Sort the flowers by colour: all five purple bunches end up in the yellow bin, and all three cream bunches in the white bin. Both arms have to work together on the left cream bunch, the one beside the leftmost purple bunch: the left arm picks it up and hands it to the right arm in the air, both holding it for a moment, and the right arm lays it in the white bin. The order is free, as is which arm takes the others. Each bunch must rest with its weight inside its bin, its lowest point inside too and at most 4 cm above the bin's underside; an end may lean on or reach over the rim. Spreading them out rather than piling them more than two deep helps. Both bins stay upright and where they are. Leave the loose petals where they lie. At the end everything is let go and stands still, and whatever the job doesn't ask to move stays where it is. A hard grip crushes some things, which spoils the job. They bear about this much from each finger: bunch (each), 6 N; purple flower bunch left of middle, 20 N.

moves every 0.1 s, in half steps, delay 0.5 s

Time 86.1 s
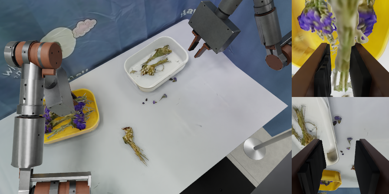C567 R543665363465591477555500417026e611658353 L441675321512599504467500595015e442632247

L502592496510498471500e495536463
L499546494504498486500e496518481
L498510498
hold
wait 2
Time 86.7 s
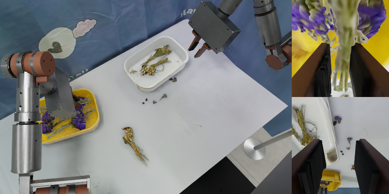C567 R543665363465591477555500417026e611658353 L442688321526596509467500594015e442635244

L500498498500500500512
L500498500500500500511
L500482500
L500466498
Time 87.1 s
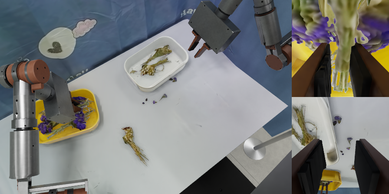C567 R543665363465591477555500417026e611658353 L441689321526596510467499594015e441637242

L492454469
L485446440
L479448425
L481450425
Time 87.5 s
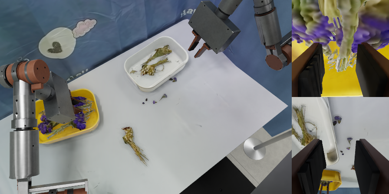C567 R543665363465591477555500417026e611658353 L441687321527596510467500594026e441637241

L481450425
L480450423
L487472456
L497494492
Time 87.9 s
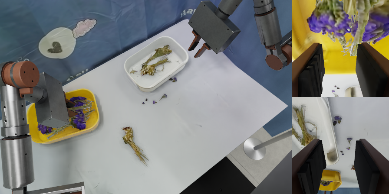C567 R543665363465591477555500417026e611658353 L439674309527596510468499595026e438640236

hold
Le490496497
Le490496497
hold
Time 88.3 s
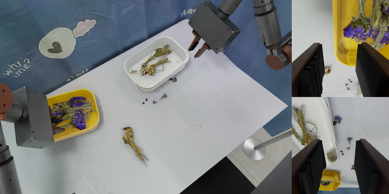C567 R543665363465591477555500417026e611658353 L435666296527596511467499594026e435642231

hold
hold
hold
R493500495500496500500e496498499
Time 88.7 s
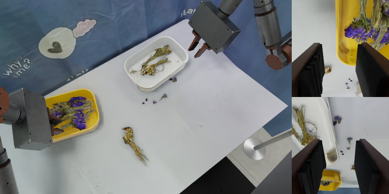C567 R543665363465591477555500417026e611658353 L436667297527596510467499594026e435642230

R474500481500490502500e486494496
R453500458498480504500e475490491
R432500433495468505500e461486487
R415498411495460509500e452480484
R407498389497454510500e444474479
R409500374501450508500e439468476
